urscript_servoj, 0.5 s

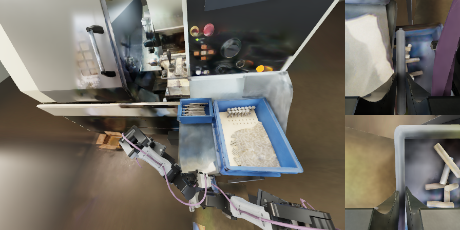R joints 108 113 44 14 -2 -18, -113 -37 -57, -21 54 -82, 82 55 15, 7. L joints -107 105 49 6 -34 -31, -42 0 19, 38 -67 -64, -89 -46 -4, 13. Camera -51 -5 805, 37 39 -84, 43 -88 -22
servoj([1.8839, 1.9800, 0.7733, 0.2456, -0.0309, -0.3064]) # right
rq_move(234) # right
servoj([-1.8745, 1.8314, 0.8489, 0.1013, -0.5999, -0.5454]) # left
rq_move(218) # left

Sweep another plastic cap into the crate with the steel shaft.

rq_move(255) # right
servoj([-1.8815, 1.7021, 0.8669, -0.0413, -0.6089, -0.5763]) # left
rq_move(255) # left
